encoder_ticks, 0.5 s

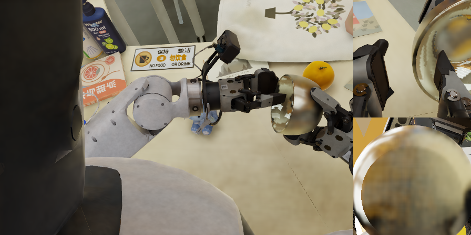R joints -104 -72 104 -101 43 2 70, 339 -191 230, 55 79 28, -10 39 -92, 109. L joints 59 -77 -43 -90 35 -24 -29, 385 -154 213, 19 -96 -18, -87 -25 43, 41. Camera 5 -181 852, 43 30 -85, 14 -95 -27
862,1232,3234,903,2533,2067,2840,109,2716,1170,1556,1024,2442,1779,1718,41

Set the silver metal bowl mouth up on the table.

862,1232,3234,903,2533,2067,2840,69,2721,1141,1550,1043,2467,1776,1724,0
